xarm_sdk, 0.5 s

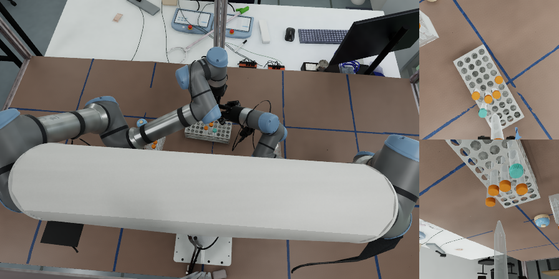R 511 -21 286, 48 68 -55, -82 58 0, 36. L 519 -10 321, 0 0 -100, 81 -58 0, 21. Camera -151 -27 1394, 42 3 -91, 7 -100 0
right.set_servo_cartesian([510.6, -20.8, 286.0, 179.8, 57.0, -125.4])
right.set_gripper_position(347)
left.set_servo_cartesian([518.7, -9.6, 320.8, -180.0, 0.1, 54.5])
left.set_gripper_position(199)

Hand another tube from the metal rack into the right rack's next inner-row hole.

right.set_servo_cartesian([513.2, -18.3, 291.6, 179.8, 57.1, -125.5])
right.set_gripper_position(344)
left.set_gripper_position(0)
